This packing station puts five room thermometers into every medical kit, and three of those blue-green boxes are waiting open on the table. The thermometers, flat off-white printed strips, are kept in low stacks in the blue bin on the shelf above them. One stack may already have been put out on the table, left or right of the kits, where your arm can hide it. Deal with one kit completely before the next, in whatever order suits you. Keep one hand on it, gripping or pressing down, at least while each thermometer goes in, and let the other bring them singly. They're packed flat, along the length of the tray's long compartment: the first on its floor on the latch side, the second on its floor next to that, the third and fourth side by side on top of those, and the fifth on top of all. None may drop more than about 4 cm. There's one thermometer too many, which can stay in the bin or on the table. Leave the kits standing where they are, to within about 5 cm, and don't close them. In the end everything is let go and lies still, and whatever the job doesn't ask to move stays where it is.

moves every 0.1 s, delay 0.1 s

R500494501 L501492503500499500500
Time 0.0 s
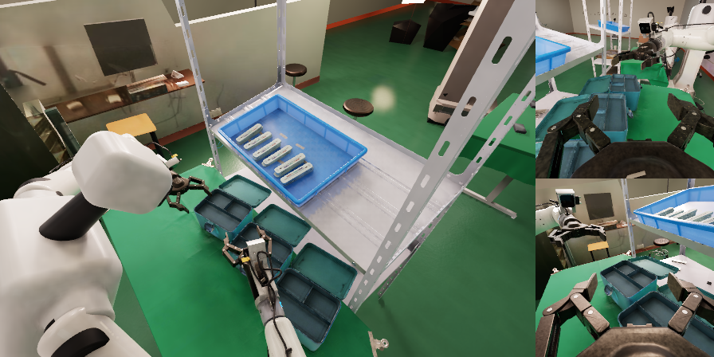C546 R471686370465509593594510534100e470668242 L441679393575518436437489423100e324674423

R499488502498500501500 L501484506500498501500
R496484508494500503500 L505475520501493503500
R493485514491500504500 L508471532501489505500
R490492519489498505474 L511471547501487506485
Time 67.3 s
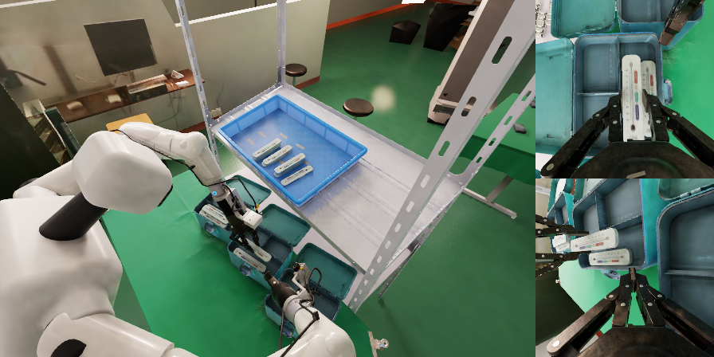C546 R492726351471569566556569453000e486641255 L486722374533591474443497418030e396632422

R501503499
R501503499
R500503499
R500503499
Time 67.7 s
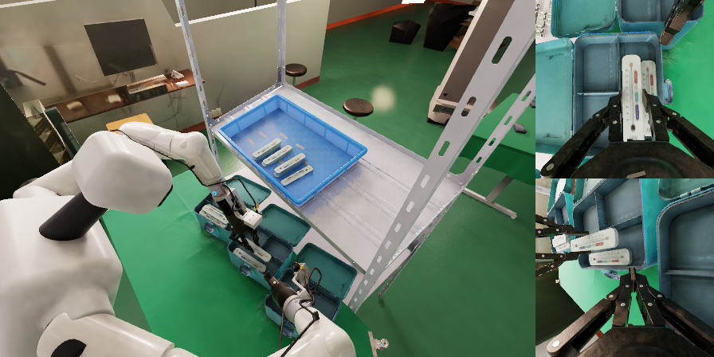C546 R492726351471569566556569453000e486641255 L486722374533591474443497418030e395632422

R501503499
R501503499
R500503499
R500503499
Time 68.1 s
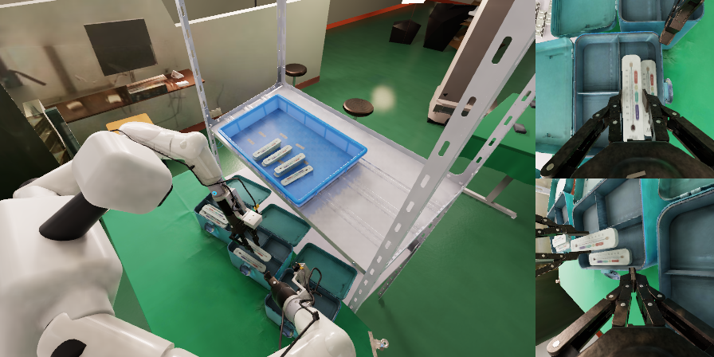C546 R492726351471569566556569453000e486641255 L486722374533591474443497418030e395632422

R501503499
R501503499 L500502500
R500503499 L500504500
R500503499 L500508500
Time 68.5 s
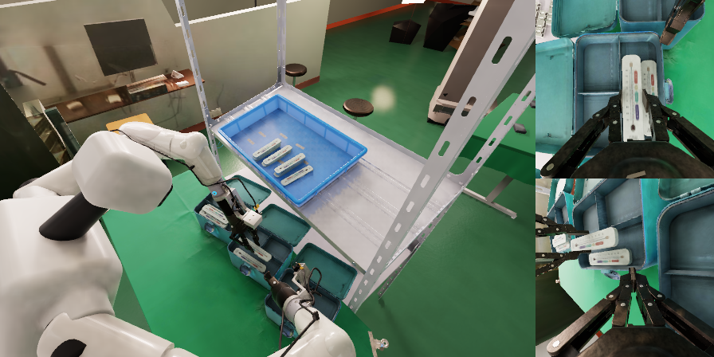C546 R492726351471569566556569453000e486641255 L486722374533591474443498418030e395633422

R501503499 L499510499
R501503499 L499508499
R500503499 L499505499
R500503499 L500503500500500501515
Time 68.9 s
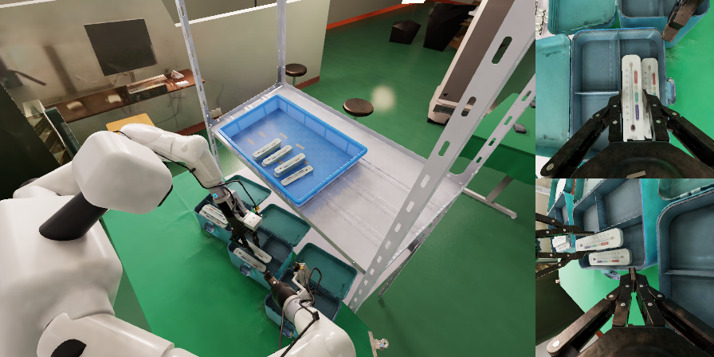C546 R492726351471569566556569453000e486641255 L486725374533591474443498418030e395634422

R501503499 L500502500500500501515
R501503499 L499501498500501500511
R500503499 L499500498
R500503499
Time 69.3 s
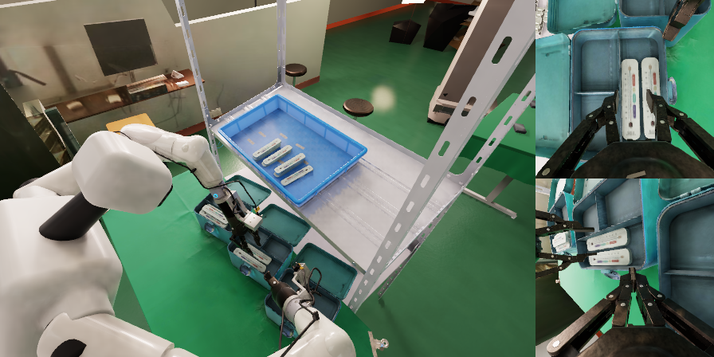C546 R492726351471569566556569453000e486641255 L487725374533591474443498418044e396634421

R501503499
R501503499
R500503499 L499492503500499500500
R500503499 L499484507500497500500
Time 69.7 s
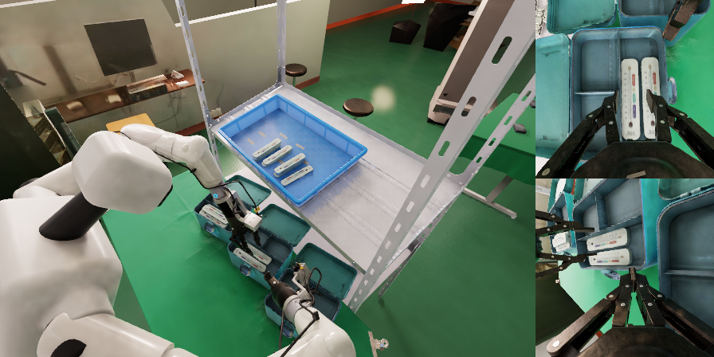C546 R492726351471569566556569453000e486641255 L486725374533591474443498418044e395634422

R501503499 L500469519500492498500
R501503499 L499461528500488497500
R500503499 L499453541501485497500
R500503499 L499449548501483497500
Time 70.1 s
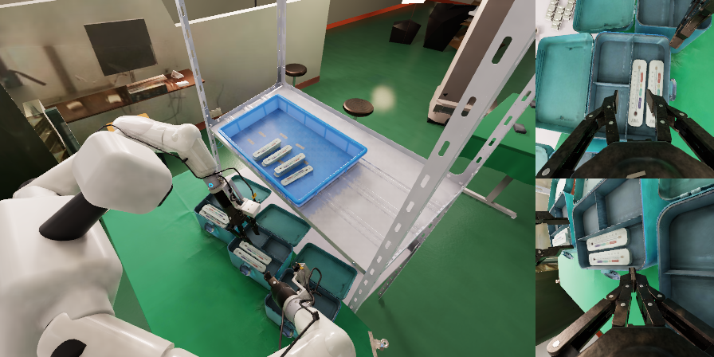C546 R492726351471569566556569453000e486641255 L486713382537590478455497411044e390627425

R501503499 L500447550501482496500
R501503499 L499449551501481496500
R500502500 L499451551501481496500
R500500500 L500451552502482495500
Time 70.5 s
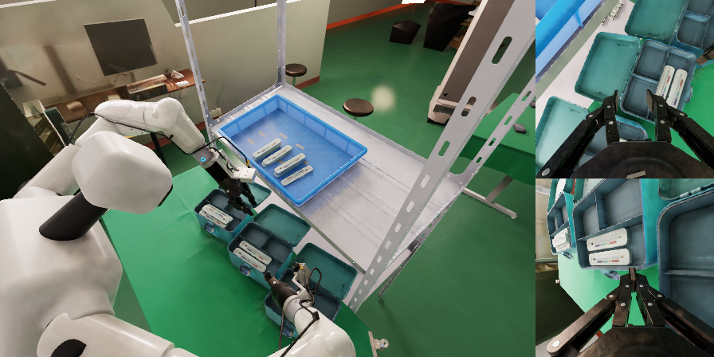C546 R492726351471569566556569453000e486641255 L485693402545589490480499402044e382615427

L502454555502482495500
L503456557501481496500
L505462559501481496500
L507465558501482496500
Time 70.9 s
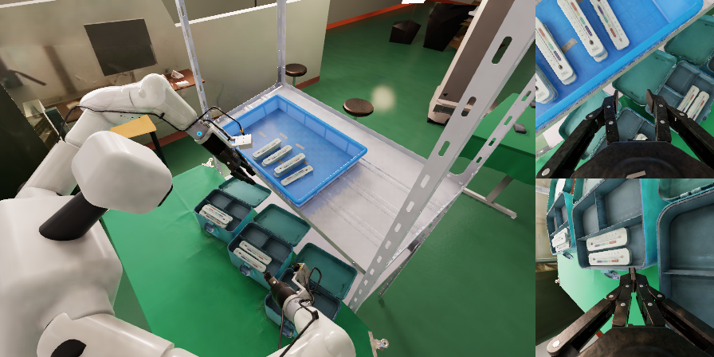C546 R492726351471569566556568453000e486641255 L486675424552586504508500400044e377606426

L509474559501482497500
L512479561501482497500
L514490561501482497500
L516498561501482497500
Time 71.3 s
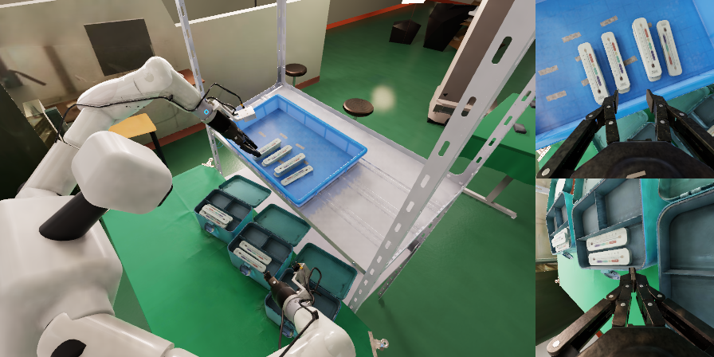C546 R492726351471569566556568453000e486641255 L490665451553583519535499406044e381602422

L514513548500485498500
L512522535500489498500
L507522518500494499500
L502518508
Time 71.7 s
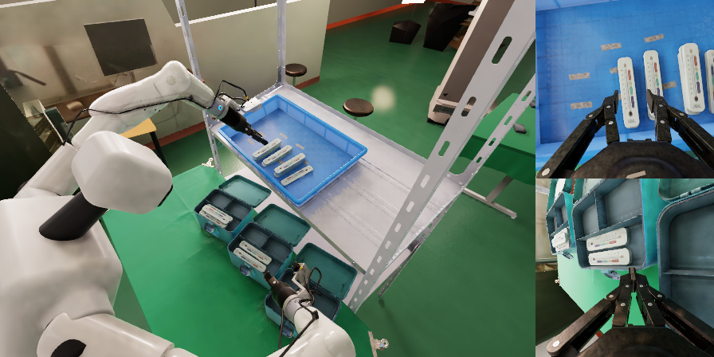C546 R492726351471569566556568453000e486641255 L494670470551581530553498415044e389605419

L502509501
L499503502
hold
hold
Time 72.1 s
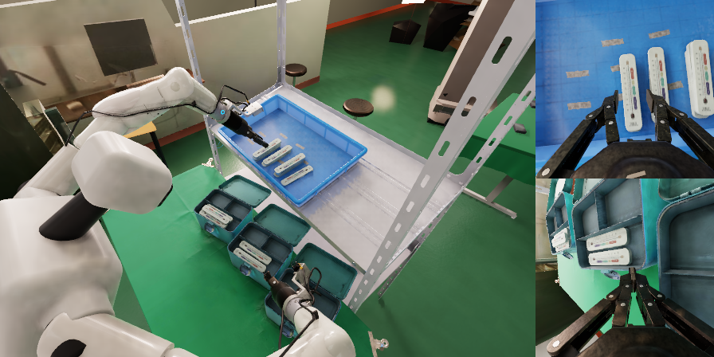C546 R492726351471569566556568453000e486641255 L495673470551581530554498416044e390608420

L501502502
L503504504
L504509505
L507512504
L507513503
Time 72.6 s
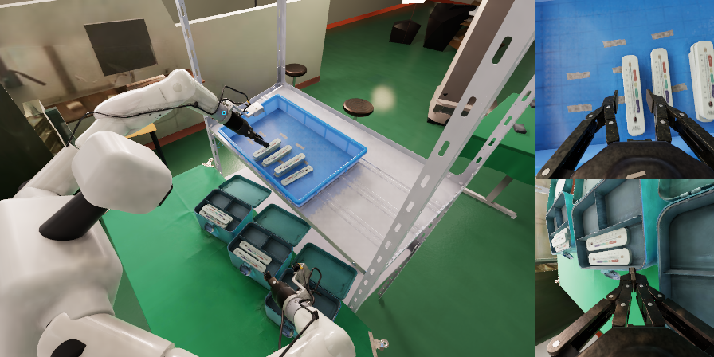C546 R492726351471569566556568453000e486641255 L496675472551581530554498416044e390609420

L506512502
L505509501
L503507501
L502504500
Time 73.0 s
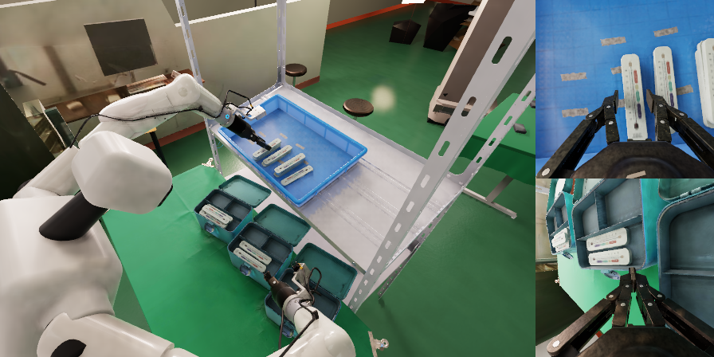C546 R492726351471569566556568453000e486641255 L498679473551581530554498416044e393611419

L501502500
hold
hold
L501500500501500500477
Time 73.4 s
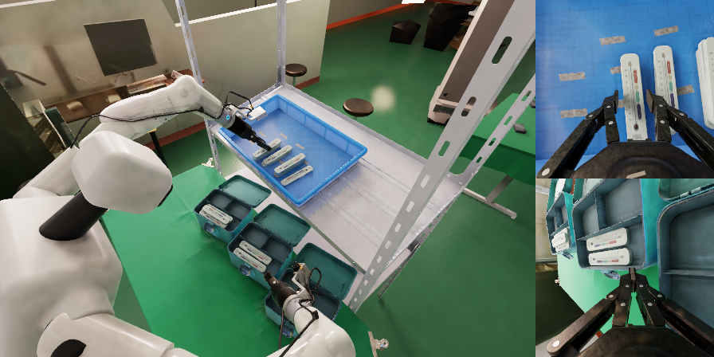C546 R492726351471569566556568453000e486641255 L498680473551581530554498416044e393612419

L501500500501500500477
L500500499500500500485
L499500500500500500491
L499500501500500500491
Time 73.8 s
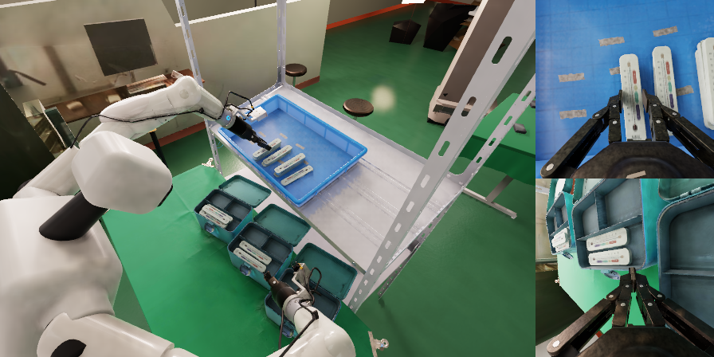C546 R492726351471569566556568453000e486641255 L499680473551581531554498416031e393612419

L499500500500500500491
L499491499
L499482498500502501490
L506468484501507500490
L512460470501511499490
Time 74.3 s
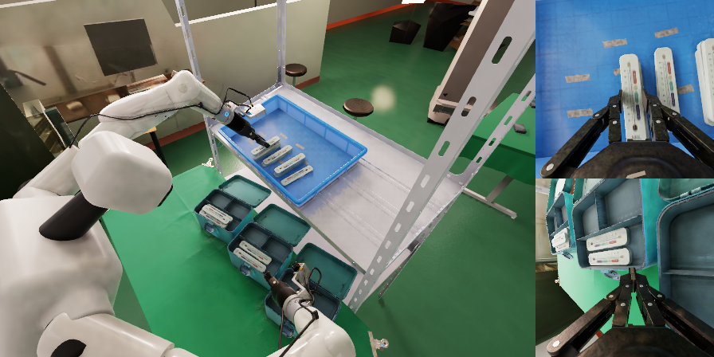C546 R492726351471569566556568453000e486641255 L497676473550581530552499414031e393609418

L504465452500515501490
L492475439499516503490
L483485435499517504490
L477490440500516503490
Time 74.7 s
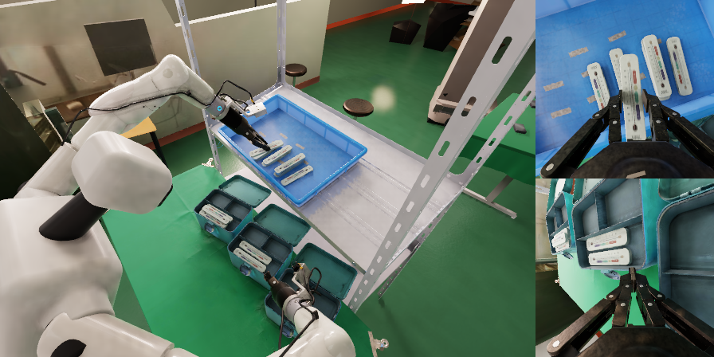C546 R492726351471569566556568453000e486641255 L497665451553583518531500405031e390602417

L476500440500517503490
L476506440500517503490
L479516441500516503490
R500501500 L483522440500517502490
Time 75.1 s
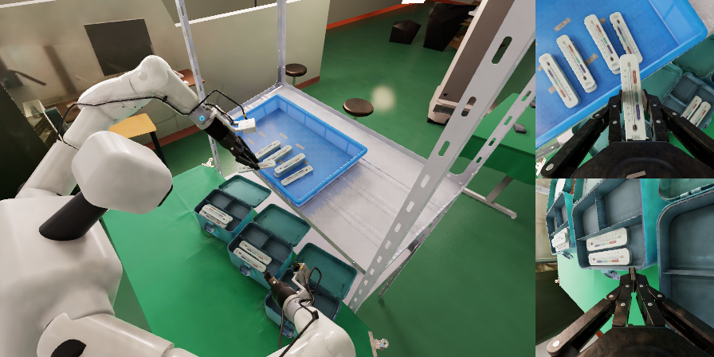C546 R492726351471569566556568453000e486641255 L488666425551586505507501400031e381601422

R500502500 L487531442499517503490
R500503499 L489536445499517504490
R500503499 L493542446499518504490
R501504499 L495545446498518505490
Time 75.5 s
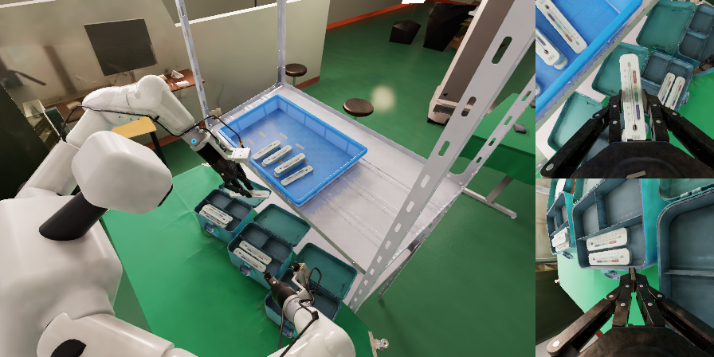C546 R492726351471569566556568453000e486641255 L483679401547588492482501402031e380607425

R501504499 L496550447498518505490e520522498
R501504499 L497552448499518505490e522525495
R501504499 L498554452499517504490
R501504499 L500555454499517503490
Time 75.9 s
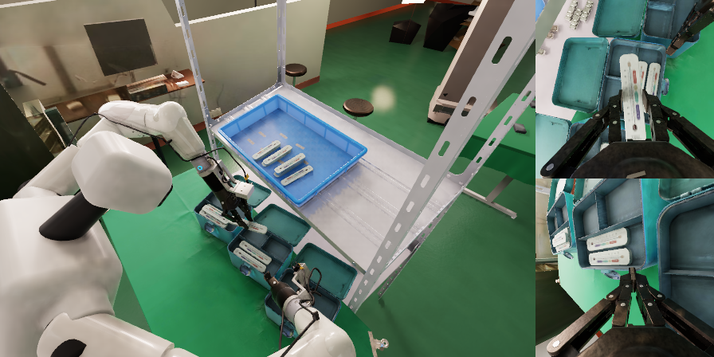C546 R492726351471569566556569454000e486642255 L481699381537591480457498410031e388617424

R501504499 L499552464500514501490
R501504499 L499546470500511500490
R501504499 L499532482500507500490
R501503499 L499521490
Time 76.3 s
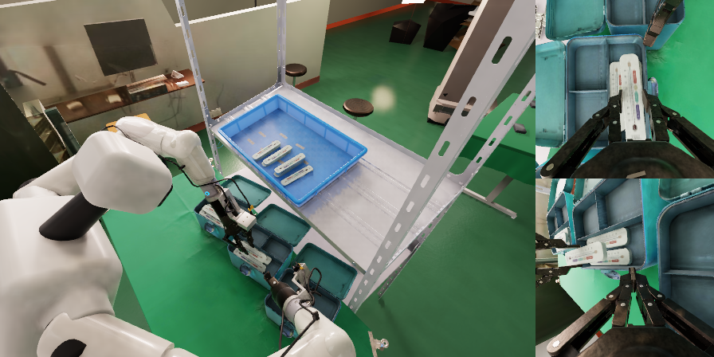C546 R492726351471569566556569454000e486642255 L481719369532591474441498419031e394629423

R501504499 L501509496
R501504499 L500503497
R501503499 L501499498
R501504499 L501499498
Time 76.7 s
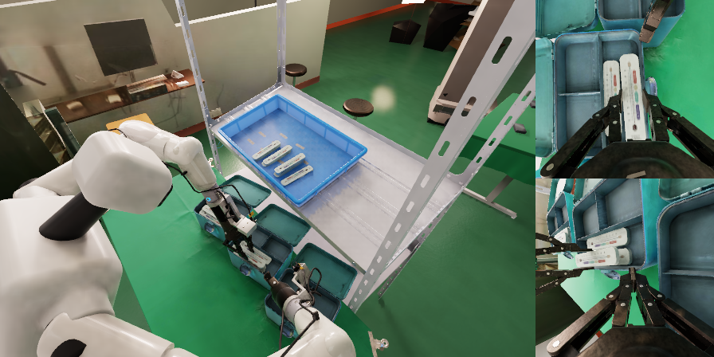C546 R492726351471569566556569454000e486642255 L481723367532591474440497420031e395632422

R501504499
R501504499
R501504499
R501503499
R501504499
R501504499
R501503499
R501503499
R501504499
R501504499 L500501500500502500490
R501504499 L500502500500503500490
R501504499 L499505500
R501503499 L499505500
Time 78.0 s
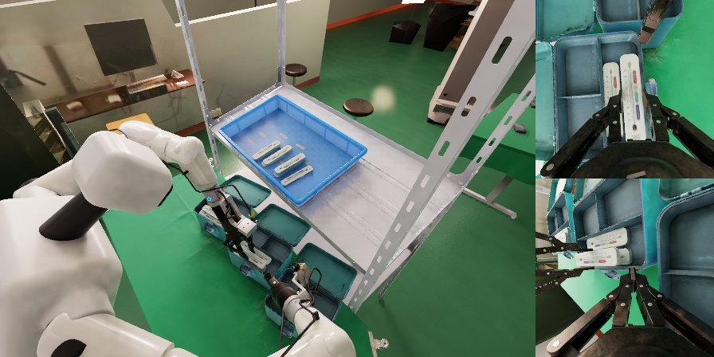C546 R492726351471569566556569454000e486642255 L482723367531591473439498421031e395632422

R501503499 L499504500
R501504499 L500503501
R501504499 L499503501500500500515
R501504499 L499502501500501500515
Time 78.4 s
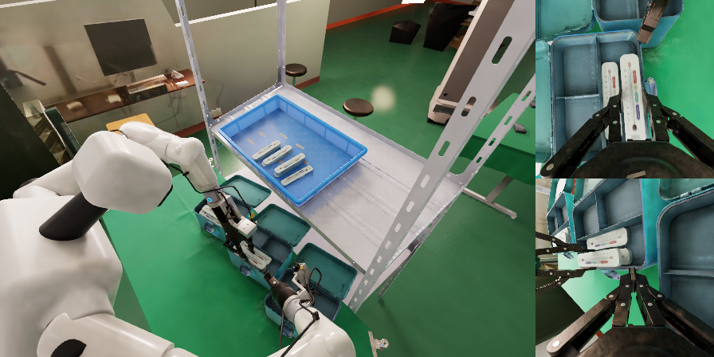C546 R492726351471569566556569454000e486642255 L482723367531591473438497421031e395633422

R501504499 L499502501500501500511
R501504499 L499502502
R501503499 L499501501
R501504499
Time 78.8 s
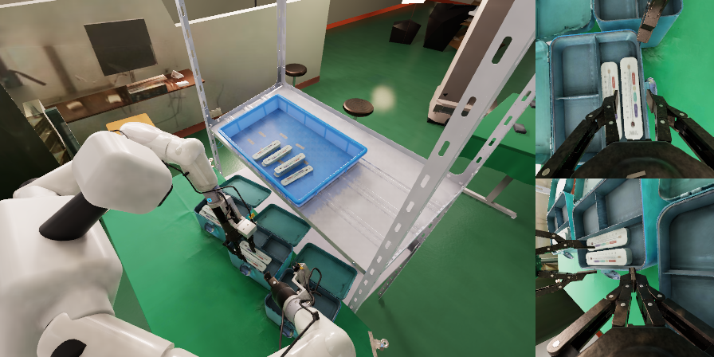C546 R492726351471569566556569454000e486642255 L482724367531591472438498422044e395633422

R501504499
R501503499 L500493505500499500500
R501504499 L500485508500498500500
R501504499 L503472520500493499500
R501503499 L503464529499488499500
R501504499 L503458540500485499500
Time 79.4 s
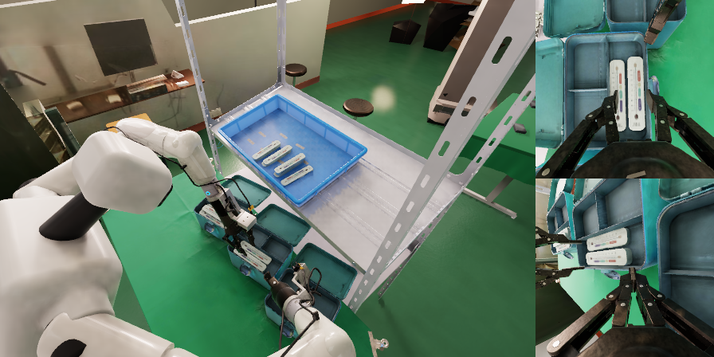C546 R492726351471569566556569454000e486642255 L482717372533591474444497417044e392628423

R501504499 L503455546500483498500
R501504499 L505454549501482497500
R501504499 L504455550501482496500
R500502500 L504457549501482495500
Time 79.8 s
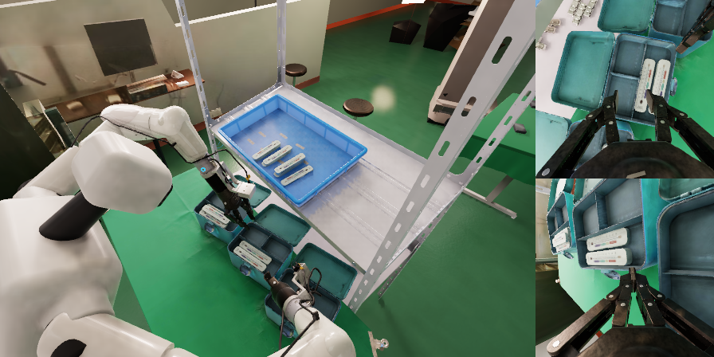C546 R492726351471569566556569454000e486642255 L482702388539590482464497407044e386619426

R500500500 L504458551502481495500
L505460552502481495500
L505461552502482495500
L505465554502481494500
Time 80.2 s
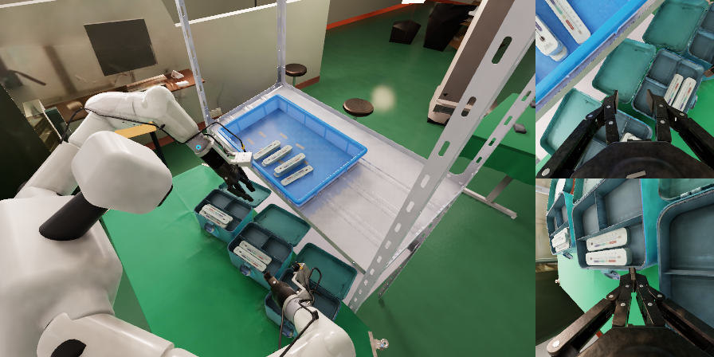C546 R492726351471569566556568453000e486641255 L485683410549587496494499400044e378609427

L506466554502481494500
L508470556502482495500
L509472557501482496500
L511481557501482497500
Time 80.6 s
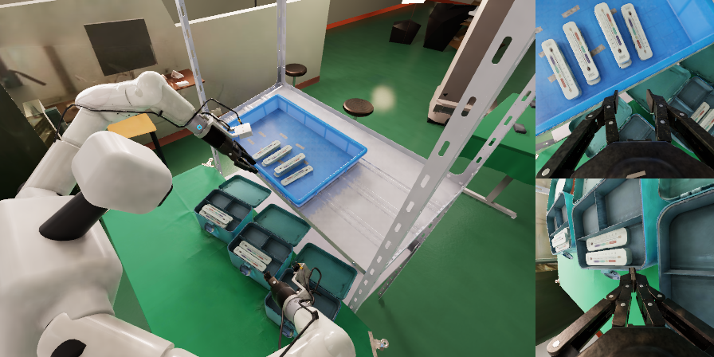C546 R492726351471569566556568453000e486641255 L487670434554583512522500402044e376604426

L513485557501482496500
L514495556501483496500
L515503556500483497500
L512517544500486498500
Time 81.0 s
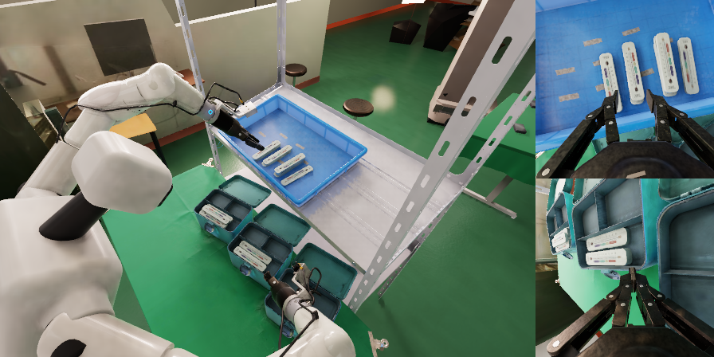C546 R492726351471569566556568453000e486641255 L492665459554580527548498412044e381603423

L511524530501489498500
L506523515500494499500
L503518506
L502509501
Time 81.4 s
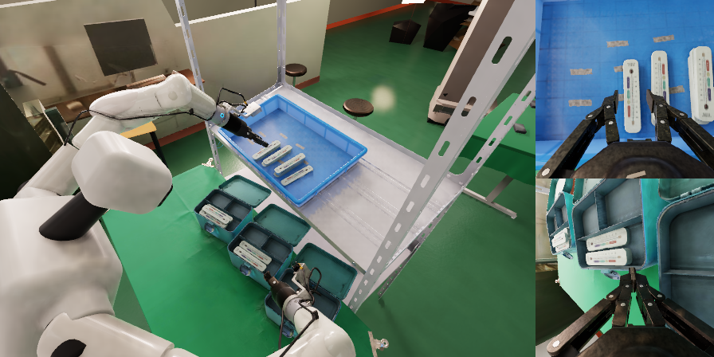C546 R492726351471569566556568453000e486641255 L495673471551579534559496420044e387608422

L500504501
hold
hold
L502502501
L503504502
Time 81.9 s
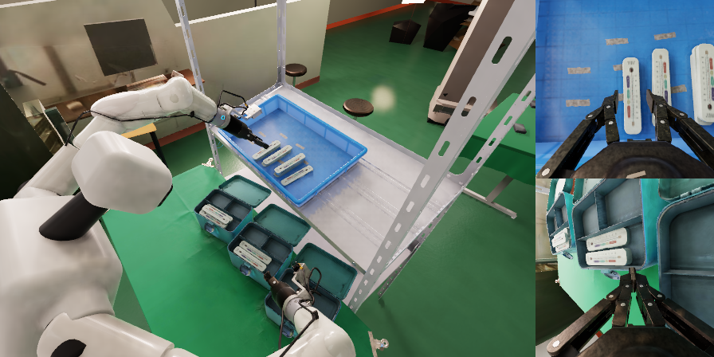C546 R492726351471569566556568453000e486641255 L495675471551579534559496420044e387609422

L504509502
L505512502
L505514502
L505513502
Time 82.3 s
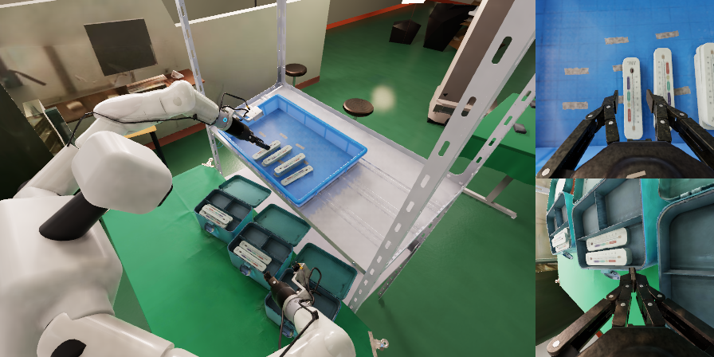C546 R492726351471569566556568453000e486641255 L496679472552578534559496420044e388611422

L504510501
L503507500
L502504500
L501502500
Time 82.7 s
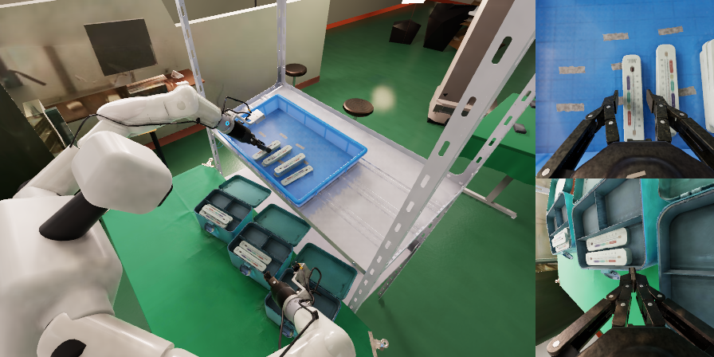C546 R492726351471569566556568453000e486641255 L498682473551579534559496420044e389613422

hold
hold
L501500499501500500476
L501500499500500500476
